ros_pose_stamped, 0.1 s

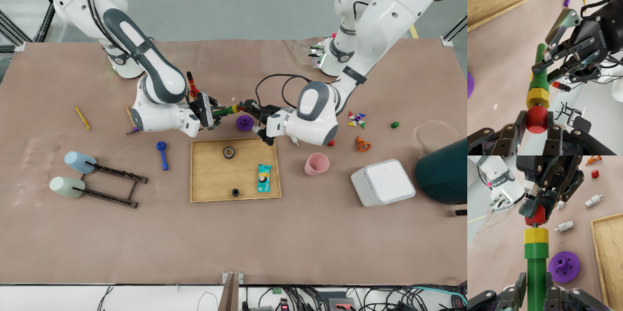R 357 -31 154, -43 69 -59, 88 18 -43, 24. L 359 53 197, -57 -70 -43, -3 -51 86, 26. Camera 829 28 933, -34 -2 -94, 0 100 -2
right_pose: {position: {x: 0.3568, y: -0.0315, z: 0.1536}, orientation: {x: -0.631, y: -0.629, z: -0.103, w: 0.442}}
right_gripper: {position: 0.0235}
left_pose: {position: {x: 0.3593, y: 0.0527, z: 0.1975}, orientation: {x: 0.831, y: -0.160, z: -0.251, w: 0.469}}
left_gripper: {position: 0.0256}

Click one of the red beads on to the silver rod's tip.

right_pose: {position: {x: 0.3557, y: -0.0280, z: 0.1551}, orientation: {x: -0.631, y: -0.629, z: -0.103, w: 0.443}}
right_gripper: {position: 0.0005}
left_pose: {position: {x: 0.3591, y: 0.0441, z: 0.1921}, orientation: {x: 0.830, y: -0.154, z: -0.258, w: 0.469}}
left_gripper: {position: 0.0000}
